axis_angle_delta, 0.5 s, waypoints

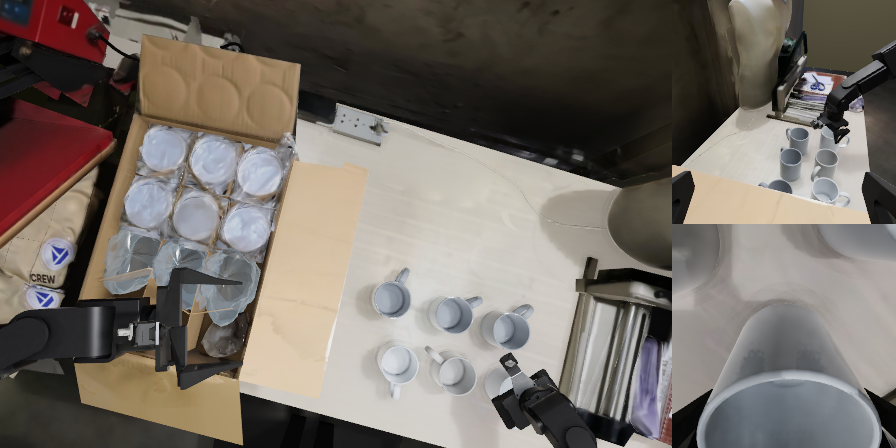R 248 -407 93, 1 1 -100, 68 -73 0, 82. L 298 141 521, 27 -95 -17, -96 -27 0, 99. Camera 375 20 1127, 13 4 -99, 24 -97 0

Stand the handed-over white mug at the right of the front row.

right position: -0.2 -0.7 -1.5; rotation: -0.70 0.67 -0.24 1.0; gripper: 6.8
left position: 0.0 0.0 0.0; rotation: 0.83 0.29 -0.48 0.1; gripper: 10.0
